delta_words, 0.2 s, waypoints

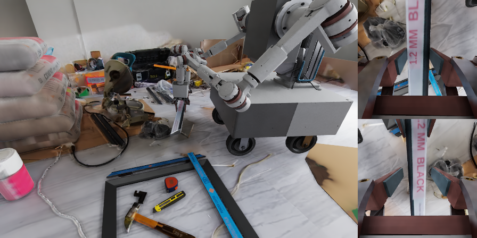R 24 458 1057, -3 98 -21, -99 -1 12, 58. L 14 479 970, 3 97 24, 99 0 -12, 43. Camera 733, 0 49 87, 100 0 0

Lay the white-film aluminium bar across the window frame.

R left 1 up 29 near 1 tipaway 0 open 2 L left 1 up 5 away 4 tipaway 1 close 43
